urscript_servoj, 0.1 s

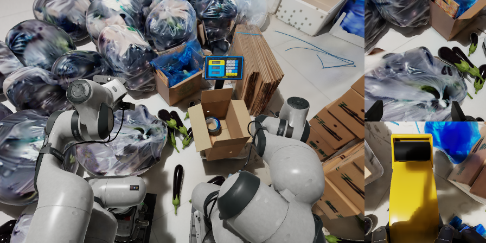R joints -13 -26 -23 -153 -28 130 4, 300 -478 373, -6 -20 -98, -36 -91 21, 53. L joints 8 -63 3 -164 -2 128 11, 351 259 524, 47 0 -88, -1 -100 -1, 89. Camera -135 -48 1277, 51 4 -86, 11 -99 2
servoj([-0.2261, -0.4464, -0.4094, -2.6740, -0.4884, 2.2656, 0.0730]) # right
rq_move(103) # right
servoj([0.1348, -1.1052, 0.0465, -2.8627, -0.0377, 2.2415, 0.1856]) # left
rq_move(0) # left

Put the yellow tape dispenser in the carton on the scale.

servoj([-0.1817, -0.5166, -0.3478, -2.6192, -0.4168, 2.1422, 0.0982]) # right
rq_move(219) # right
